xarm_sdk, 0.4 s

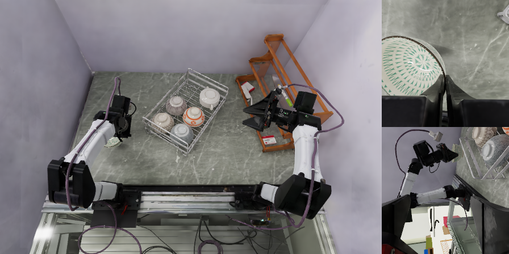R 253 -209 317, 44 88 -17, 9 -24 -97, 90. L 266 297 121, 43 15 -89, 0 -99 -16, 4. Camera -189 29 957, 52 -4 -86, 0 -100 4
right.set_servo_cartesian([252.8, -209.5, 317.1, -100.2, -10.6, -24.3])
right.set_gripper_position(841)
left.set_servo_cartesian([266.5, 297.3, 120.8, -169.7, -25.3, -4.2])
left.set_gripper_position(40)

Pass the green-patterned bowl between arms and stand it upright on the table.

right.set_servo_cartesian([250.8, -208.6, 316.6, -100.4, -9.4, -24.1])
right.set_gripper_position(850)
left.set_servo_cartesian([256.0, 305.1, 103.7, -165.8, -22.9, -5.3])
left.set_gripper_position(0)
